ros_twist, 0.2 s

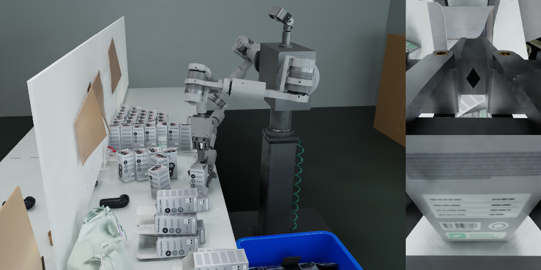R 352 75 52, 29 79 -53, 94 -35 -1, 69. L 345 89 203, 1 0 -100, -94 35 -1, 0. Camera 502 1778 935, -9 -94 -34, -100 10 0

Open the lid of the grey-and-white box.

right_twist: {linear: {x: 0.000, y: 0.000, z: 0.000}, angular: {x: 0.00, y: 0.00, z: 0.00}}
right_gripper: {position: 0.065}
left_twist: {linear: {x: 0.044, y: -0.017, z: 0.020}, angular: {x: 0.00, y: 0.00, z: 0.00}}
left_gripper: {position: 0.000}
